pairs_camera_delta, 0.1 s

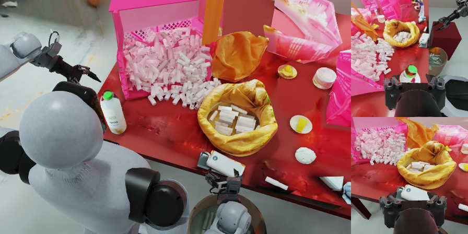R 181 200 1229, 4 -36 93, 100 6 -2, 90. L -317 -114 1279, 71 47 52, -14 83 -55, 79. Camera 1275, 1 -56 -83

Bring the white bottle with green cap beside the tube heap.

L: position x=+4 y=-1 z=+4 rotation rx=-0.5 ry=+0.7 rz=+1.8 grip=-1
